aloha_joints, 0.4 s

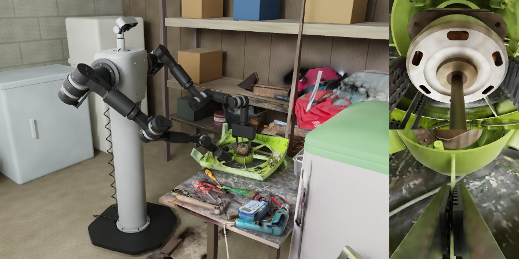R joints -44 107 18 -36 32 21 15, 573 188 52, 51 60 -61, 73 -68 -6, 3. L joints -132 -91 136 -62 -28 95 -118, 639 248 118, 1 0 -100, 98 -21 1, 70. Camera 1031 -1677 936, -32 88 -34, 94 34 0
[-2.312, -1.596, 2.370, -1.090, -0.486, 1.655, -2.062, 0.88, -0.770, 1.866, 0.308, -0.632, 0.561, 0.367, 0.266, 0.03]

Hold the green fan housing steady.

[-2.307, -1.599, 2.356, -1.076, -0.471, 1.648, -2.042, 0.37, -0.770, 1.867, 0.308, -0.631, 0.560, 0.367, 0.266, 0.00]
